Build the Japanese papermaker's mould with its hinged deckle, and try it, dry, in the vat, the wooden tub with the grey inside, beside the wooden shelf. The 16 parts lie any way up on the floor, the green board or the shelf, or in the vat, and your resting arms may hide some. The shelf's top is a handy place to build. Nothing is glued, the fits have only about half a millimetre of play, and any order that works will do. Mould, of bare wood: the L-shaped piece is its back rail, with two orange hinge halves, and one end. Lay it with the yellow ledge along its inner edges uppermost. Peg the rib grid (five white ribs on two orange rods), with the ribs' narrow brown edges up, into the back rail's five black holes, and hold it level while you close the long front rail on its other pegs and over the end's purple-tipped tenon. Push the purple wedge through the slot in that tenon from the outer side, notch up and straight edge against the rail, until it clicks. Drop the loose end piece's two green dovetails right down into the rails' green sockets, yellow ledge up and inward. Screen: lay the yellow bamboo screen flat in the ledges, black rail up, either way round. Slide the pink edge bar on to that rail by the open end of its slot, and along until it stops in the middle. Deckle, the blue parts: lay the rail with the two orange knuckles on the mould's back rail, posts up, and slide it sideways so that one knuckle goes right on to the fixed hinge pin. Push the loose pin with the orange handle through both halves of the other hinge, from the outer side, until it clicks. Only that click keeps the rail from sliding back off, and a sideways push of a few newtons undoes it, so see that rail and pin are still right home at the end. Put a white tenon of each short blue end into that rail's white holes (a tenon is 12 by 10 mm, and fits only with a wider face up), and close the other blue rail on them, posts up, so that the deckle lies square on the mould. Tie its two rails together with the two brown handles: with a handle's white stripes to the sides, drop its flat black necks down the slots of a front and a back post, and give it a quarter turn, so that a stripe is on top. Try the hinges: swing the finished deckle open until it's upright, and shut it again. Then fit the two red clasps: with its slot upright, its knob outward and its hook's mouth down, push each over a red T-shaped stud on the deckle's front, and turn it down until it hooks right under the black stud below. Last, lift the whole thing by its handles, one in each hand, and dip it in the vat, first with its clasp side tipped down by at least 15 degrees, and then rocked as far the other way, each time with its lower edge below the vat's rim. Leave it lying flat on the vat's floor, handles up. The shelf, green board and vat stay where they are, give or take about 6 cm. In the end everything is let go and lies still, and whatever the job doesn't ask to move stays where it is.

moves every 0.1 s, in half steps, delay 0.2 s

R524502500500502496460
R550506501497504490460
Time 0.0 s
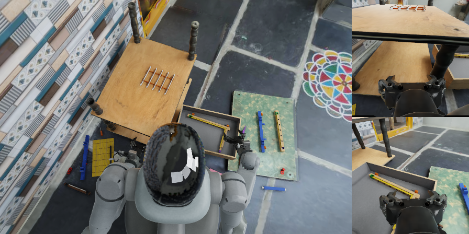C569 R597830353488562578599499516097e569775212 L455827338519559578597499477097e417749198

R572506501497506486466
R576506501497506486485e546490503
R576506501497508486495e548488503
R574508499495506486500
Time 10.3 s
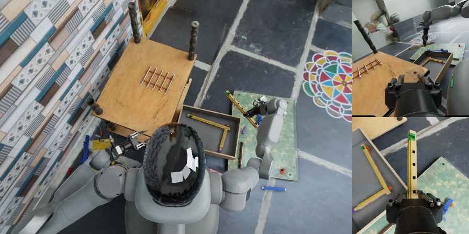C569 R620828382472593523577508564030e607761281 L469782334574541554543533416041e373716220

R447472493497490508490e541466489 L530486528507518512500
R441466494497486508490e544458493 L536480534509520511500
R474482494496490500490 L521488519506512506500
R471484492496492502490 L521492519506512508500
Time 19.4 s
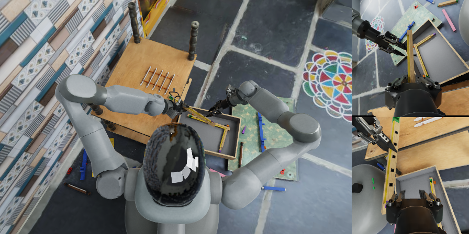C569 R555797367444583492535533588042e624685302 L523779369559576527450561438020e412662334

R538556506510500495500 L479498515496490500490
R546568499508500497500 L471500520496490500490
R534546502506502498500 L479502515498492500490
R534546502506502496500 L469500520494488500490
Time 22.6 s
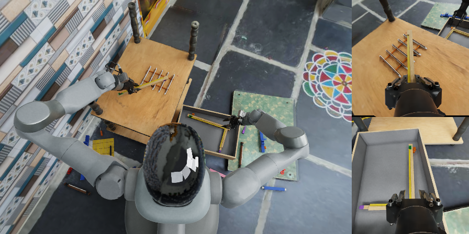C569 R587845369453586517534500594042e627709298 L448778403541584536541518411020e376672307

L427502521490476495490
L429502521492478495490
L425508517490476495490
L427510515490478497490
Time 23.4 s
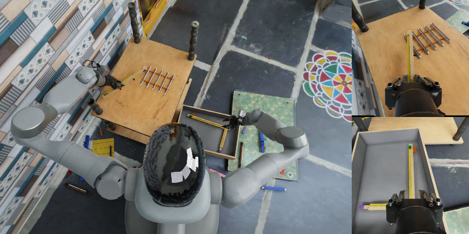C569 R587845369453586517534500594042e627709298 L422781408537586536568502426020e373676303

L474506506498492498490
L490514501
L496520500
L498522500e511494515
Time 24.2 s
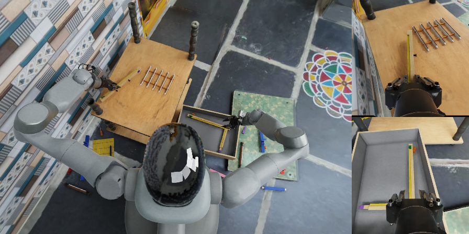C569 R587845369453586517534500594042e627709298 L416787409536586537571500430020e374675306

L498512500
L498506502
hold
hold
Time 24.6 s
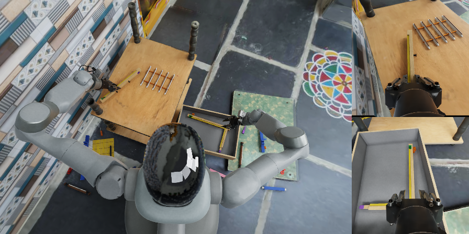C569 R587845369453586517534500594042e627709298 L416790409536586536571500430020e375676307

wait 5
L500506500
L500510500
L500512498
L500508500
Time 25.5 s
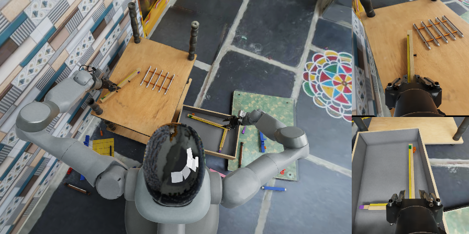C569 R587845369453586517534500594042e627709298 L416791409536586536571500430020e375676308

L500506500
L500506502
L498508500
L500500500
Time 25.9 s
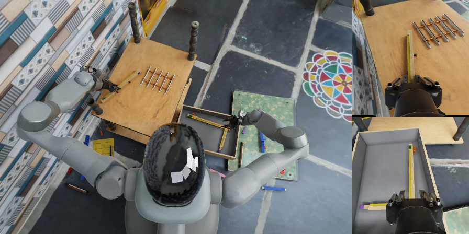C569 R587845369453586517534500594042e627709298 L416792409536586536571500430020e375676308

L500500500
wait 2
R492516501 L500502498500500500514
R484532501 L500502498500500500514
R473548510 L491480489500500500512
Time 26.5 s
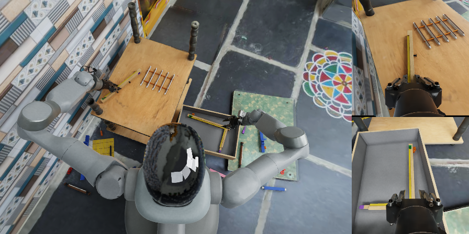C569 R587845369453587517534500594042e627710298 L416792410536586537571500430020e375676308

R467556520500500498500 L483458481
R469550520 L495450484498510504500
R473536516 L513452491499520508500
R485522511 L535468508497528512540
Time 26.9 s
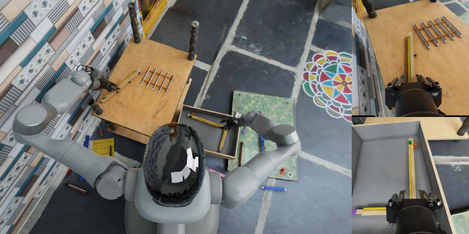C569 R583855370454587516534501594042e623716302 L414787408536586536570500429033e374675305

R489514509e494520500 L547486517497532514540
R492504506502500502460e500512496 L554494523497534516540
R494498504502500502460 L552496523495532516535
R498498504500500500469 L552494525497534516523
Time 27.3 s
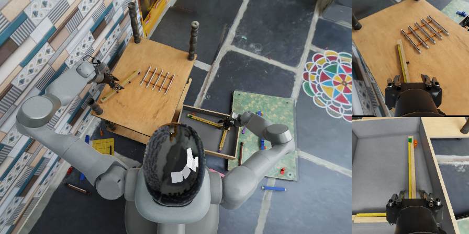C569 R581860371454587516534500594037e620720305 L422781409535590527554504416068e381669312

R498498502500500500481 L552494527497534516512
R498498502500500500480 L554496525497532516500
R498498502500500500480 L556496527497532516500
L556498525497534516500
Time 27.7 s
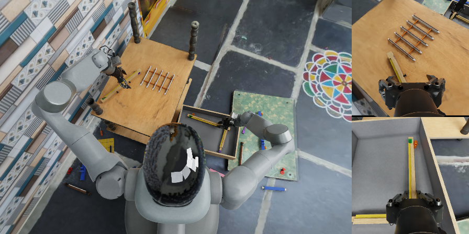C569 R580860371454587516534500594020e620721305 L436779415529595515527507404096e397665326

L556496527497534516500
L556496525497532516500
L558494526499532516500
L560494524499532516500
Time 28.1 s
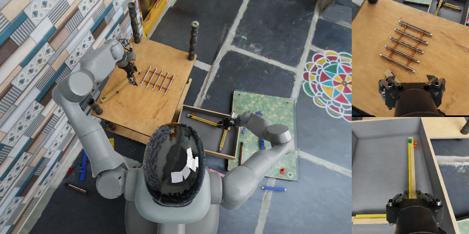C569 R580860371454587516534501594020e620721305 L448779419520598506502506400096e413665336

L555494521499530516500
L533496514499518510500
L525498512499514510500
L525498512499516510500
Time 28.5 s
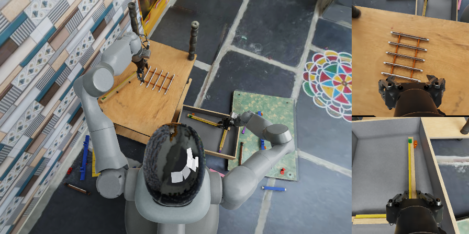C569 R580860371454587516534501594020e620721305 L460778422512599501481504402096e428666342

L533498510501518508500
L521498509501512508500
L510498505500506506500
L508500503500506504500e504514506
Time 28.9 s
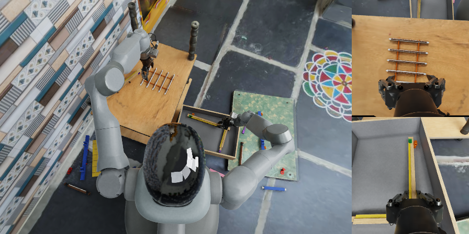C569 R580860371454587516534501594020e620721305 L466777424505600500470502405096e435669344

L506500504498506504500e502516506
L516500503498506502500
L514498505500508504500
L510498503500508504500
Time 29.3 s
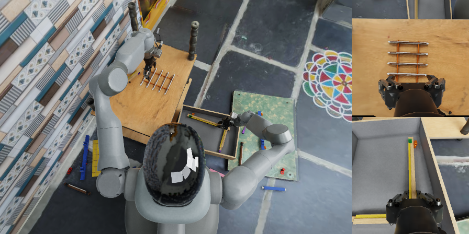C569 R580860371454587516534501594020e620721305 L468777424503600499466500406096e438670345

L508500501500506504500
hold
hold
L496502500
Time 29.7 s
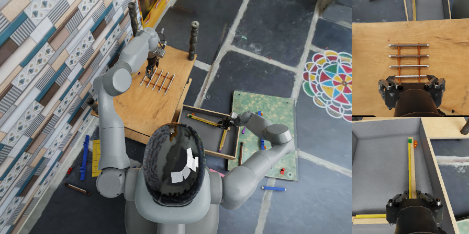C569 R580860371454587516534500594020e620721305 L471777425501600499462500408096e441671346

L496502500
hold
hold
hold
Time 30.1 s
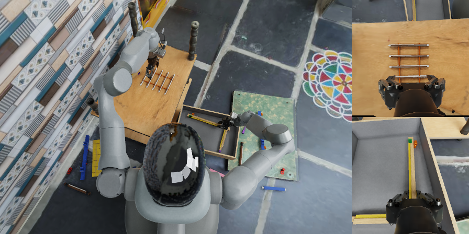C569 R580860371454587516534500594020e620721305 L470777425500600499462500408096e441672346

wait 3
L498518502
L498534504
L498546504
L498542506
L498538504
L498530504e490526505
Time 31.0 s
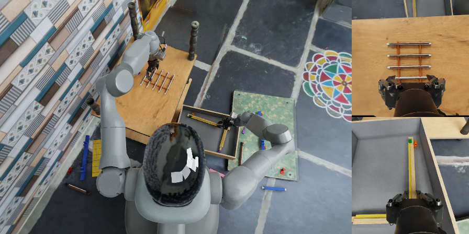C569 R580860371454587516534500594020e620721305 L470785426500600499462499408096e442676347

L500514502e488518503
L504510502
L502512502
L502518500
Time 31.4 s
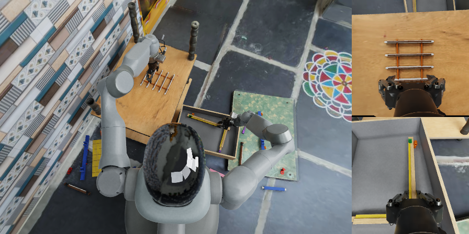C569 R580860371454587516534500594020e620721305 L470789426500600499461499408096e441680348

L502514502
L502512502
L500510502
L500512502
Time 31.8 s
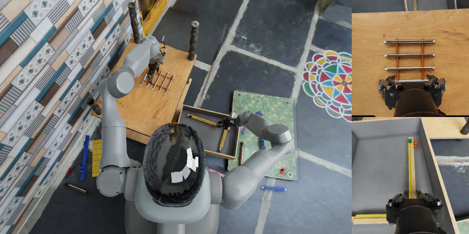C569 R580860371454587516534500594020e620721305 L470792426500600499462499408096e441682348

L500508502500500498460
L502502502500500498460e490506501
L500500500500500500460
L502502498500498498460
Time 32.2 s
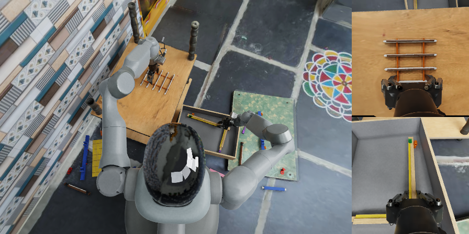C569 R580860371454587516534500594020e620721305 L470793427501600499461500408085e441683349

L502502498500498498460
L502500498500500500460
hold
hold
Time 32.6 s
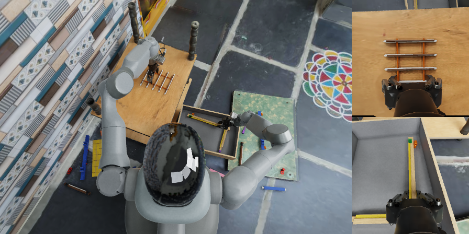C569 R580860371454587516534500594020e620720304 L470793426501600499461500408085e440683349

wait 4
R500476500 L500478500
R500452500 L500454500
R506420500 L490422493
R508402494 L483406479500500502490
R494416492500508502490e541456449 L473426460498502504490
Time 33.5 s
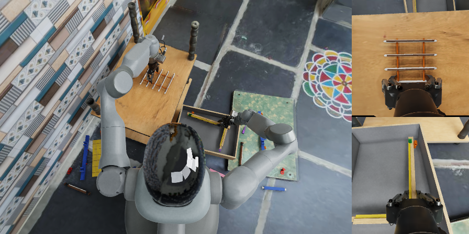C569 R580851372454587516534500594020e623715302 L469785425501600499461499408085e438678347

R481440489498516502490e533476450 L469454448
R475450488496518502490 L462470442496502504490
R486454507500520502490 L466478440
R499464516500522502490 L470486436
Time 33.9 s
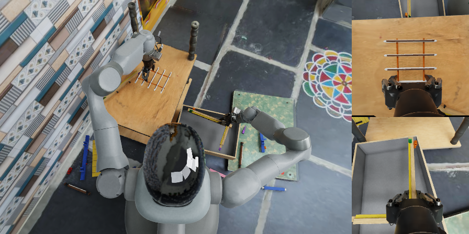C569 R578838371455587519541501591020e629708295 L464774418498600498461498408085e430666342

R509472517500524500490 L465492430
R507480514502516500490 L481494457
R504468524502510502490 L483498457
R506454538504514504490 L474496446
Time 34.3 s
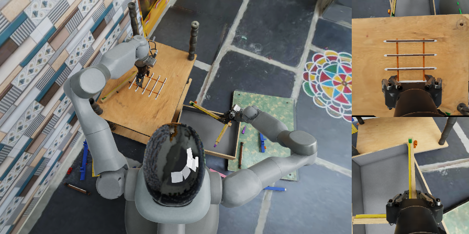C569 R577830374458587526555501584020e632705290 L457771405497600497461497408085e419657335

R505440554508516503490e509498481 L468496434
R506464530504510502490 L483498457
R502462528504508504490 L483500455
R504452532504510506490 L476500445502500500490
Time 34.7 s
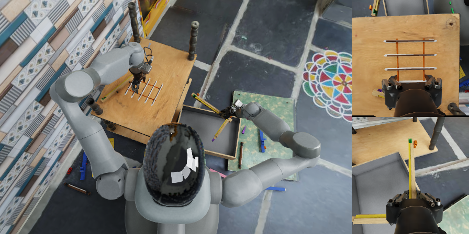C569 R577821382459585533562500579020e633704288 L452771395497600497460496408085e411653329

R505436544508512505490 L472502432
R506458530506508504490 L485502455
R504460526504506504490 L487506457
R504450532504508504490 L481508447502500500490
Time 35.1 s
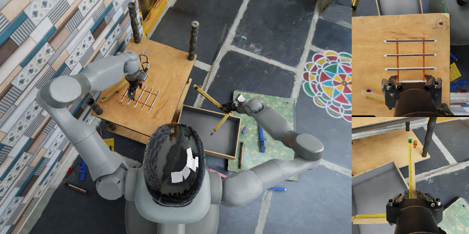C569 R578812389458582538566499575020e634702286 L448771384497600498461497408085e404650322

R505434544508510505490 L476512431
R504458528504508504490 L487508455
R504460526504508504490 L497516458500502500490
R502448534506508504490 L501524452
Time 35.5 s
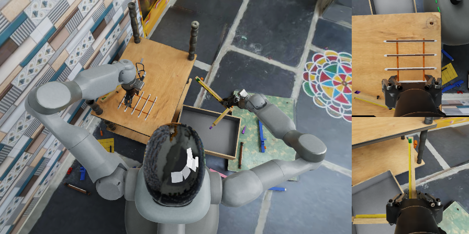C569 R578802395458580543571499571020e634701286 L444773374497600498461497408085e398649317

R503434542508510505490 L502534434
R502456526504508504490 L503520458
R502458524504506504490 L524518472500502498490
R500446532506508504490 L545522481502502496490
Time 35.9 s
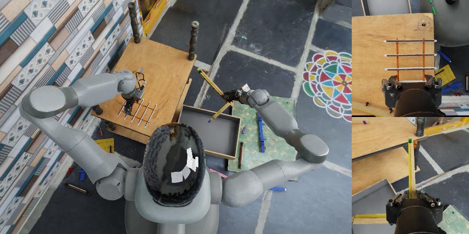C569 R577793401458577548575499567020e634699285 L444778364497600498460497408085e395650315

R503432542508510505490 L556530470500504494490
R500456526504506504490 L537518482
R502458524504506502490 L516524495
R502446532506508504490 L506534508
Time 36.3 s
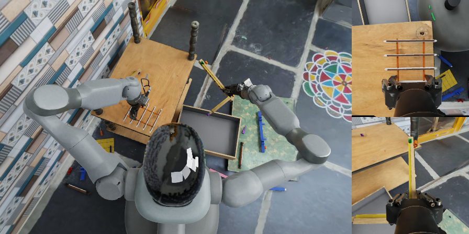C569 R577783407458574553578499563020e634698285 L452783360500600499459499409085e396651317

R497430540508508505490 L503542508
R498456524504504504490 L501524510
R500456524504504504490 L500508506
R500446530506508504490 L501500508e512488501
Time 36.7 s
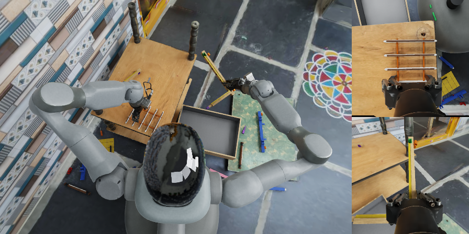C569 R576772413459570558581499559020e634696286 L453790360500600499459499409085e398654321

R499428540508508505490 L500498506e514486501
R496454524504504504490 L498496506
R499454522504504504490 L500498506
R500444526506508504490e496476506 L500498506
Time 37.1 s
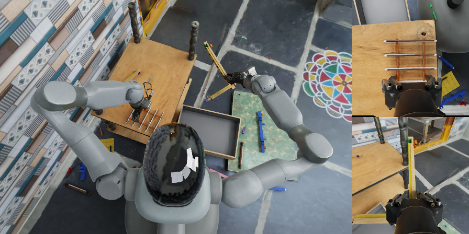C569 R576762419459567562583499556020e634694287 L453790360500600499459499409085e400653322

R500426536508508505490e495472508 L500498506
R499460520504504502490 L500498504
R497464518504504502490 L500498504
R490446525506504504490 L500498504e512488501
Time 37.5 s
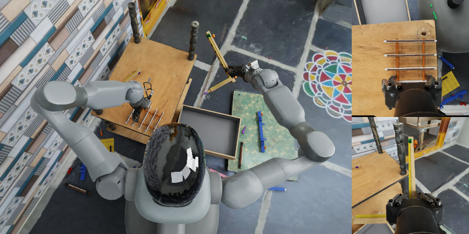C569 R575751423460563566586500552020e633691288 L453790360500600499459499409085e400653322

R482426531508504503490 L500498504e512488501
R491452521504504502490e493474510 L498498506
R481458515504500502490e491470511 L500500504
R471456516504498500490 L500498504
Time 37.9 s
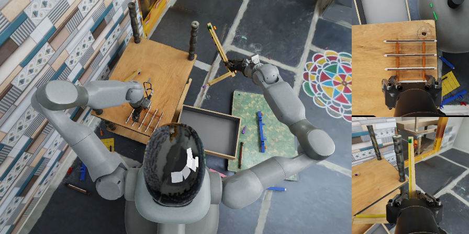C569 R572740428460560570587500549020e632688290 L453790360500600499459499409085e401652322

R461444519506498502490 L500498504
R475460514 L500498504
R466472502502496498490 L500498504
R448474495502492496490e485466513 L500498504
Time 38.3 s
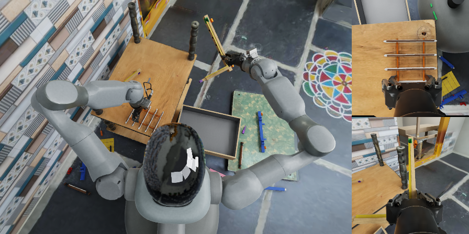C569 R566732431459557571586500550020e630683293 L453790360500600499459499409085e402652322

R427462493502488498490e481458517 L500500504e510490501
R458482495500494498490 Le512490501
R461506486498494496490
R449514479495490492490
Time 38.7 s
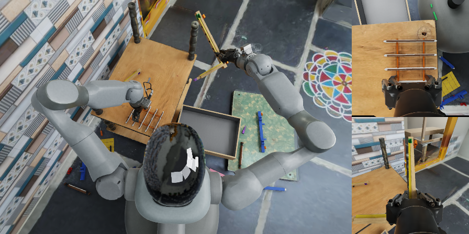C569 R557726430456557569584498555020e627679295 L453790361500600499459499409085e402651322

R428514473495486492490e477464519
R455506485498492496490e481460511
R465524482496494494490
R461540478493492490490
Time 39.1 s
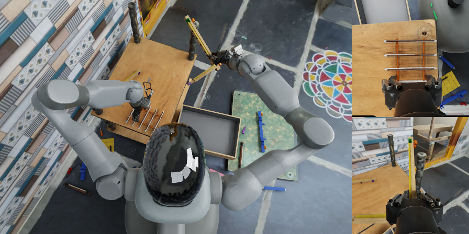C569 R545728426453560565580497560020e624675298 L453790361500600499459499409085e403650322

R442544470491488491490
R463530480494492494490e477470515
R467532480496492496490e477466514
R462538474495492492490
